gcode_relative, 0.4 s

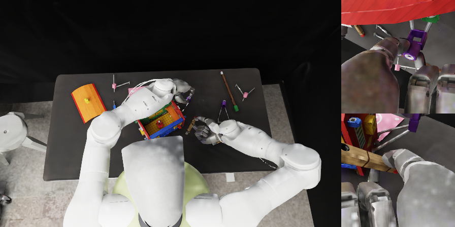R 410 -167 97, 68 72 -12, 54 -38 75, 13, tips -38 -83 195, -36 -101 195, -20 -74 103, 1 -77 96, 20 -84 87. L 525 -145 115, -18 -35 -92, 92 -39 -4, 15, tips -42 81 196, -41 105 197, -20 74 102, 0 76 96, 18 82 86. Camera 58 -20 1217, 33 -2 -94, -3 -100 1

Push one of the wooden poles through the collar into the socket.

T1 G91 G1 X0.0 Y0.0 Z0.0 A0.0 B0.0 C0.0 S0.0
T2 G91 G1 X-2.7 Y0.6 Z-0.2 A0.1 B-0.3 C-0.4 S0.0
